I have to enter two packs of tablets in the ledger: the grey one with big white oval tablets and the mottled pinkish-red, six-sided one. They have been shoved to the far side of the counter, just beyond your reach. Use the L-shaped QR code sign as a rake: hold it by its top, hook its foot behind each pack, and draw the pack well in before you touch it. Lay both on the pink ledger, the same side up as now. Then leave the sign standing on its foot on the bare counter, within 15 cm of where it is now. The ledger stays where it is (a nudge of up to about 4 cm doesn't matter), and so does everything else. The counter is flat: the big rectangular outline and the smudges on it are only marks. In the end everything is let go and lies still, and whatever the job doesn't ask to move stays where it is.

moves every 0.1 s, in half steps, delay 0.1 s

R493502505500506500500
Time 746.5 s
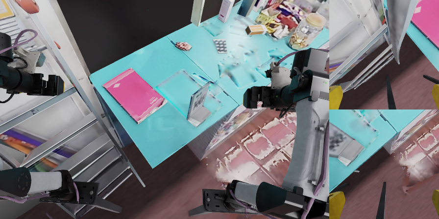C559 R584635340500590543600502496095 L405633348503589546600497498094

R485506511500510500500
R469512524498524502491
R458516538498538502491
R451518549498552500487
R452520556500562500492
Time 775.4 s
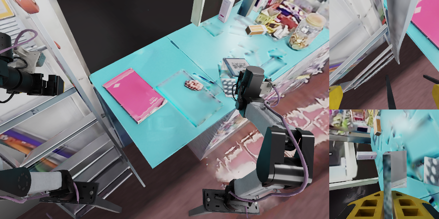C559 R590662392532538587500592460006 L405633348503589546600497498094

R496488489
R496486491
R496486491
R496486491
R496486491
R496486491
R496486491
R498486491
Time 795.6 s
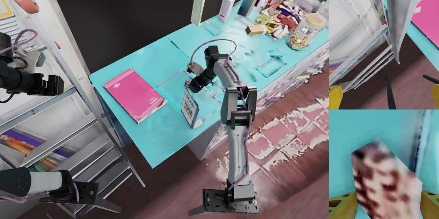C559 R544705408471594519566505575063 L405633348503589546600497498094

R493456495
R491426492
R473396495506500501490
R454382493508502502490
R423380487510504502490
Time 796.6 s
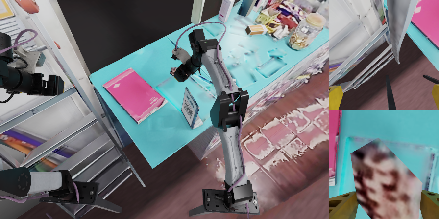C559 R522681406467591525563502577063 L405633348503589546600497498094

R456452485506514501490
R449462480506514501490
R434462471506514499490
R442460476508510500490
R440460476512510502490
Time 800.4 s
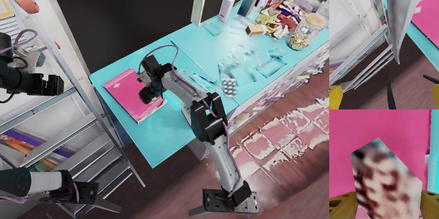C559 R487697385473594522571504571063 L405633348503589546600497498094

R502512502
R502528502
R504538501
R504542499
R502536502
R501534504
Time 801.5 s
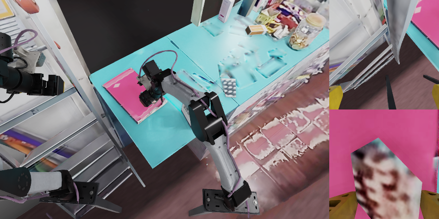C559 R487704385472593523571503570074 L405633348503589546600497498094

R507518495
R507518495
R505518495
R505506493
R505496493
R510466492
R512436490
R523406498498504500500
R534384505500506500500
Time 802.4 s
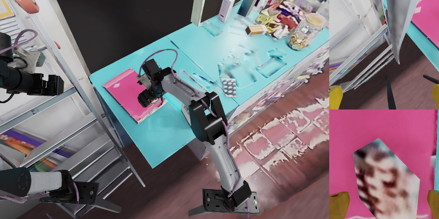C559 R487700385473593523571504570084 L405633348503589546600497498094

R560372516502512500500
R584362527502518500500
R609366534504524501500
R620370534504528501500
R614400523502526498500
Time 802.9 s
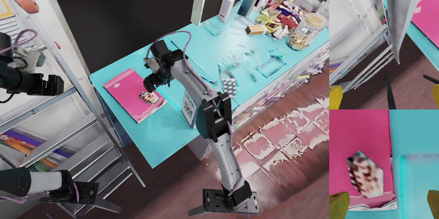C559 R497681393473592529577503563084 L405633348503589546600497498094

R601416514502524498500
R592434508500522498500
R566446499500514500500
R568444505504516501505
R576454507504518501505
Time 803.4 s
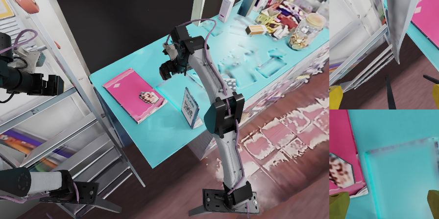C559 R514670400478592534586501551085 L405633348503589546600497498094

R589448512506520501500
R576448507508518502500
R580450506510518502500
R580456506510518502500
R587456513511520504500
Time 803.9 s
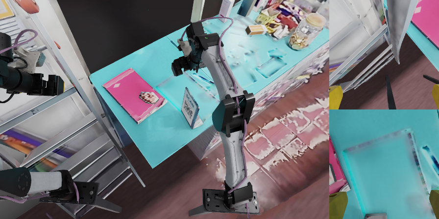C559 R528668402483592536591501541088 L405633348503589546600497498094

R570456516513518505500
R575462513514518503500
R576466509514518503500
R586466509516520503500
R569462510516518503500
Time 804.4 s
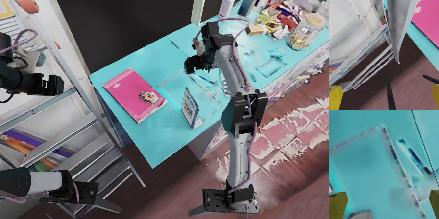C559 R543669404487591539595501530088 L405633348503589546600497498094

R573468511518518504500
R574478509518518504500
R582488506516520501500
R567478509516516501500
R565484511518516502505
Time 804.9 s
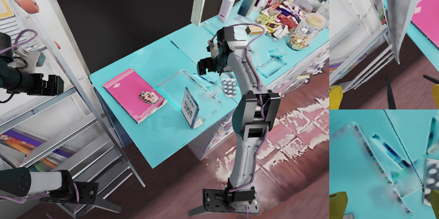C559 R558672405491590542598501518088 L405633348503589546600497498094

R564492507518516502505
R571504500518518502500
R560490506518516502500
R560494508520514502500
R557498509520514500500
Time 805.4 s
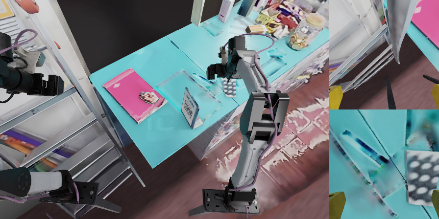C559 R570680404496589545600501508093 L405633348503589546600497498094

R560510504518514500500
R552500506518512502500
R547494509518510500500
R538486514518506500500
R535486511516504499500
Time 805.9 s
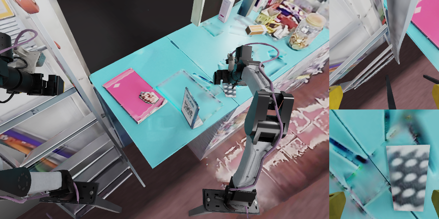C559 R579688403499588547600501500093 L405633348503589546600497498094

R533486509514504501500
R529490506512504500500
R524490505510502500500
R514488503508500500500
R514490503506498499500
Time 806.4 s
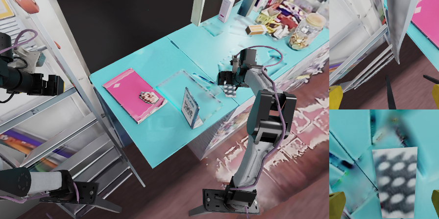C559 R584690404501586551600501496093 L405633348503589546600497498094

R516494503506498501500
R518498502
R518502502
R512504500
R506504499
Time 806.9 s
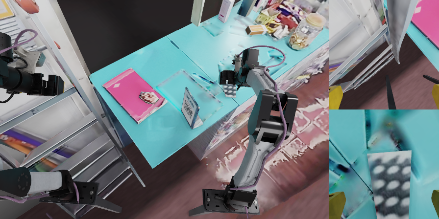C559 R587690405502585553600501495093 L405633348503589546600497498094

R505506497
R505506497
R505506497
R505506497
R505506497
R505506497
R505506497
R503504496
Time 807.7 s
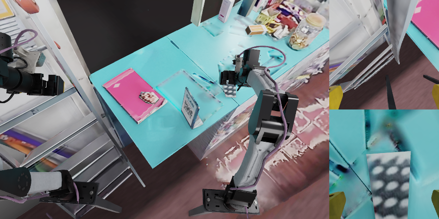C559 R587690405501585553600501496093 L405633348503589546600497498094

hold
hold
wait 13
R500502502
R500508502
R502514502
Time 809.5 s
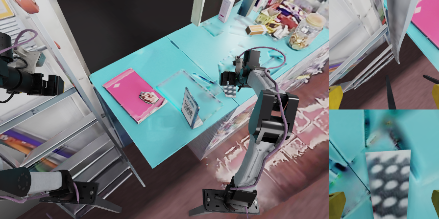C559 R587691405500585553600501497093 L405633348503589546600497498094

R502520502
R502522502
R501524504
R502522502
R502526502498498500500
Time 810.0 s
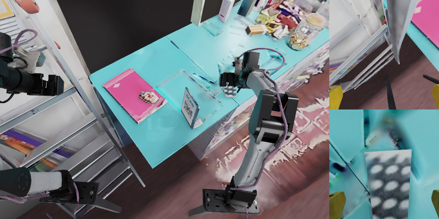C559 R587692405500584554600501497093 L405633348503589546600497498094

R502532502
R502536502
R502540502
R502544500
R502544500
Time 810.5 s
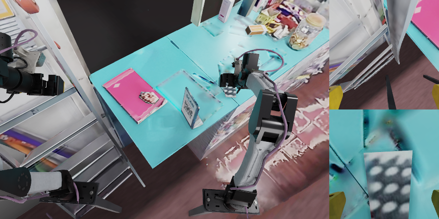C559 R588694405500584555600501498093 L405633348503589546600497498094

R502542500
R502542500
R500540500
R500540500
R500540500
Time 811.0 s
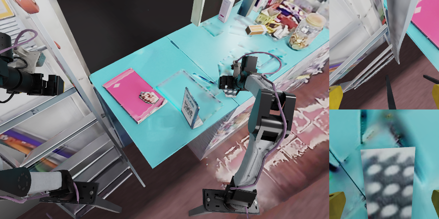C559 R588698405500584555600501498093 L405633348503589546600497498094

R500540500
R500540500
R500542500
R500542500
R500542500
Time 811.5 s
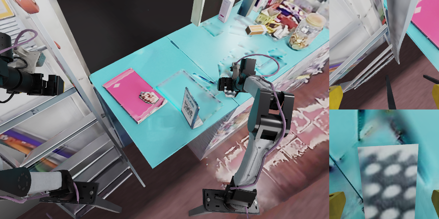C559 R588701405500584555600501498093 L405633348503589546600497498094

R500542498
R500540498
R500542498
R500542500
R500542498
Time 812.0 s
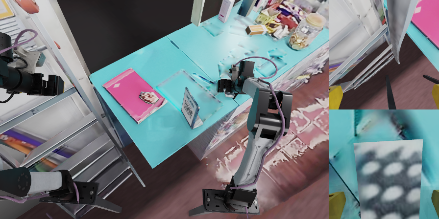C559 R588705405500584555600501498093 L405633348503589546600497498094

R500536498
R499534496
R500536492494500501500
R500536492492500500500
R500536492492500500500
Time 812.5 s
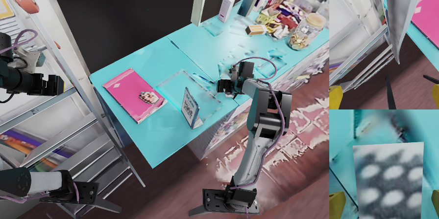C559 R588705406500582557600501498093 L405633348503589546600497498094

R500500500500500500500
hold
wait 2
R500504500500500500460
R500506500500500500460
R500506500500500500460
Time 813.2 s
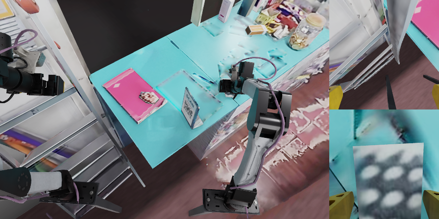C559 R588705407500582557600501498070 L405633348503589546600497498094

R500506498498500500460
R501496496498500500460
R501486496498500500460
R497458493
R493430493
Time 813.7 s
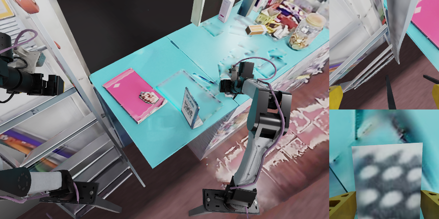C559 R588705407500582557600501499065 L405633348503589546600497498094

R472404498498496500490
R449380512502490498490
R418376524504484499490
R387388524502480498490
R387416514498480500490
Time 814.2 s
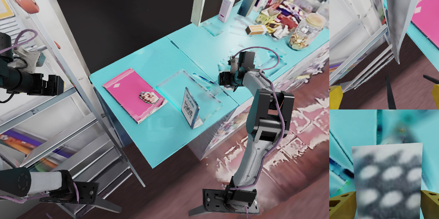C559 R580691409497582557600501504065 L405633348503589546600497498094

R399438504496484499490
R416452500494486499490
R447466498494494499490
R447472502496494499490
R437484500494492499490
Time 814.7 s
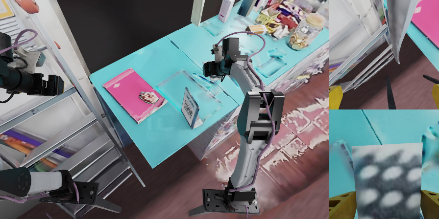C559 R561679412489581558598501518065 L405633348503589546600497498094

R420484502494490499490
R432492503494492499490
R431502500492492500490
R431510496490492500490
R423510499492490498490
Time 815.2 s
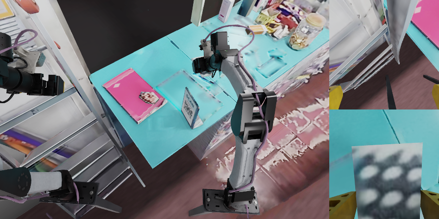C559 R547674413484580557596500527065 L405633348503589546600497498094

R439510498494494499490
R430508492494492499490
R428508494494492499490
R417506496494490499490
R438510496494494499490
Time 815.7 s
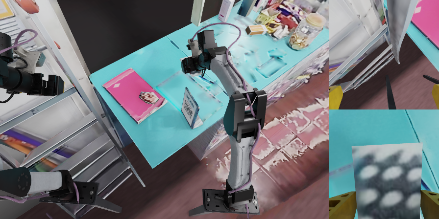C559 R534673413479581555593501536065 L405633348503589546600497498094

R433514491494494499490
R429516486494492499490
R419514488494490499490
R438512492494494499490
R433514487494494499490
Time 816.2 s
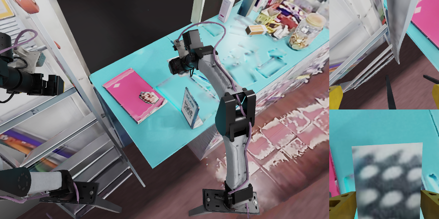C559 R519673411473581552590501544065 L405633348503589546600497498094

R430518482495492497490
R420520480495490497490
R440520484495494497490
R435524479495494497490
R433526476495494497490
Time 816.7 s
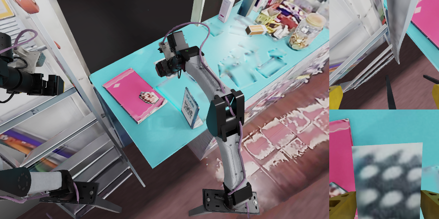C559 R504674408469581549585501552065 L405633348503589546600497498094

R423528476496492497490
R442524484496496497490
R437530477496494499490
R435532477496494499490
R426536473498492500490
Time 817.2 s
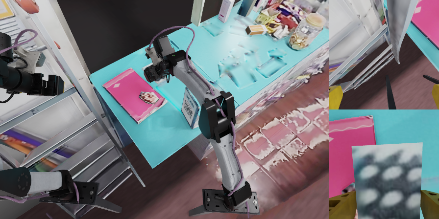C559 R492676403466582546581501559065 L405633348503589546600497498094

R442534482
R436536481500494500490
R435538479500494500490
R425546475500492500490
R442544482
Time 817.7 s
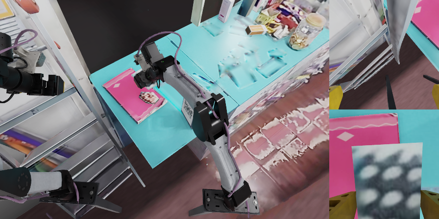C559 R480681397462582543576501565065 L405633348503589546600497498094

R439548480500494498490
R439548480500496500490
R436548481500496500490
R449542488
R453536493
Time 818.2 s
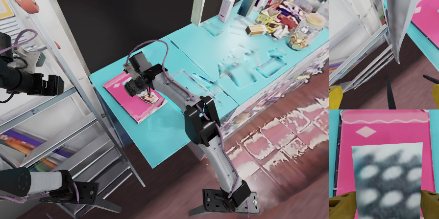C559 R469689392460583539571501570065 L405633348503589546600497498094

R457526500502502500490
R460520504
R467522504
R472524498
R476526495
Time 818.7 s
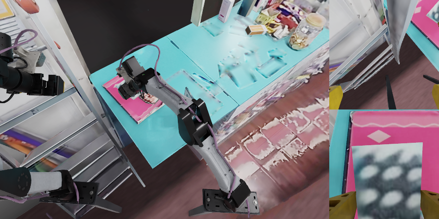C559 R462692391458582539570501571065 L405633348503589546600497498094

R485524495
R487524495
R486524497
R484526497
R485528493
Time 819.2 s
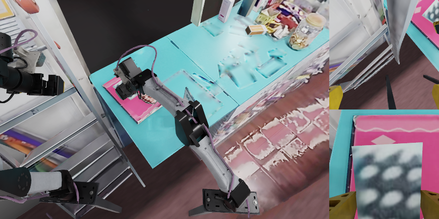C559 R458693392458581540570501571065 L405633348503589546600497498094

R492526490497502495490
R496522491497502495490
R499520494497504495490
R499520494497504495490
R499518494497504495490
R499520494497504495490
R499520494497504495490
R499518494
R497518493
R499518494
R499518494
R497518495
R497518493
R497518495
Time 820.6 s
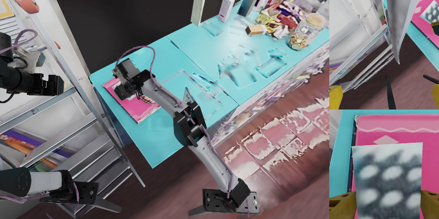C559 R457694391458581540570501571065 L405633348503589546600497498094

R497518493
R497518495
R497518493
R497520495
R497520493
R497520493
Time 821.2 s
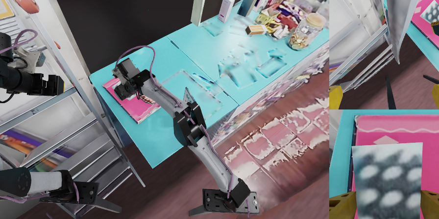C559 R457694392458581540570501571065 L405633348503589546600497498094

R499520496
R497520493
R497520493
R499520494
R497520493
R497532493497504495490
R498544491497504495490
R498560491495506495490
R496566491497506495490
R491546496
R488540500
R487530502
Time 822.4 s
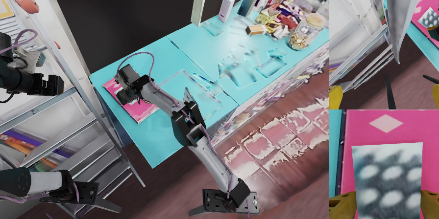C559 R458703390461584538570501571065 L405633348503589546600497498094

R492532498
R495532497
R497532493
R500532492497504495522
R500532492497504495522
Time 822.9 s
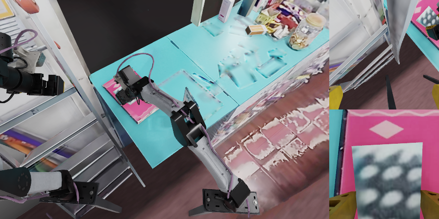C559 R457704391459582540571501571066 L405633348503589546600497498094

R500532492497504495519
R500532488495504495500
R500532488495504495500
R500532488495504495500
R501522486495502495500
R503510486495502495500
R505480485495502495500
R506450481495502495500
R516414473495502495500
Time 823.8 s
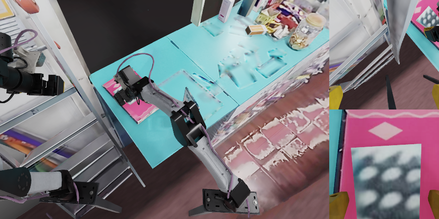C559 R457704391459582540571501570086 L405633348503589546600497498094

R519378467
R529354457
R534334452
R531358455
R528398461
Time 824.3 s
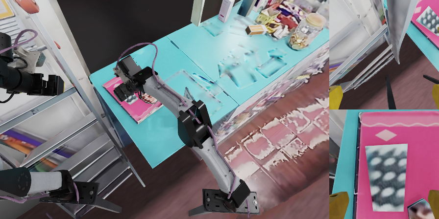C559 R461684387460582540571501570086 L405633348503589546600497498094

R518456471497502495500
R513496476493502493500
R508506481493502493500
R505502485495502495500
R503498486
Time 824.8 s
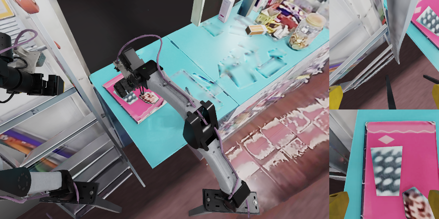C559 R464675384459582540571501570086 L405633348503589546600497498094

R500496488
R500494490
R498494491
R498494491
R498494491
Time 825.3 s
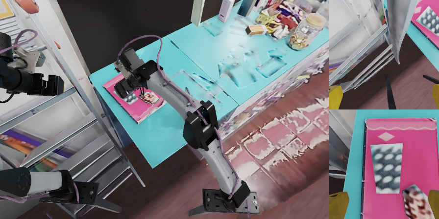C559 R464675383460583539571501570086 L405633348503589546600497498094

R498492491
R497494493
R497492493
R498492491
R497492493
R497492493
R497492493
R497492493
R497492493
R497492493
R497492493
R497492493
R497492493
R497492493
R497492493
R497492493
R497492493
R497492495
R497492495
R497492495
R497490495
R497492495
R496492497
R498492498
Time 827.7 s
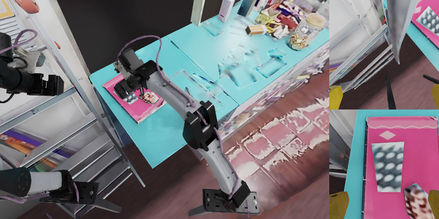C559 R464675382461583538571501571086 L405633348503589546600497498094

R500492500
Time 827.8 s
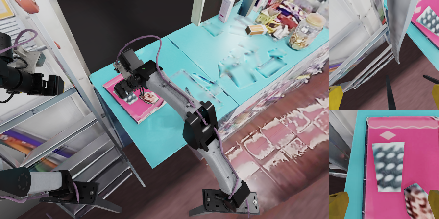C559 R464675382460583538571501571086 L405633348503589546600497498094

done
